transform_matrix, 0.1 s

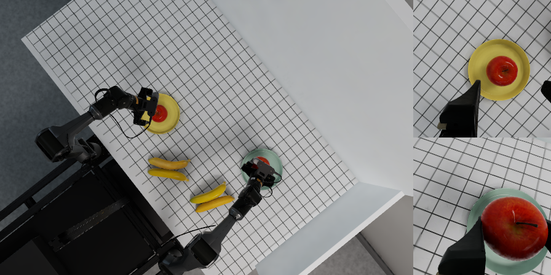R 540 -210 77, 53 20 -82, 35 -94 -1, 80. L 321 261 131, 22 -26 -94, -77 -64 0, 99. Camera 403 -13 1368, 2 3 -100, 79 -62 0
right matrix: 0.773 0.350 0.529 0.540 0.285 -0.937 0.203 -0.210 0.567 -0.006 -0.824 0.077; gripper: 0.080
left matrix: 0.603 -0.766 0.223 0.321 -0.719 -0.643 -0.264 0.261 0.346 -0.001 -0.938 0.131; gripper: 0.099

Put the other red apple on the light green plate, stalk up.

right matrix: 0.766 0.348 0.541 0.542 0.285 -0.937 0.200 -0.225 0.576 0.001 -0.817 0.075; gripper: 0.062
left gripper: 0.100
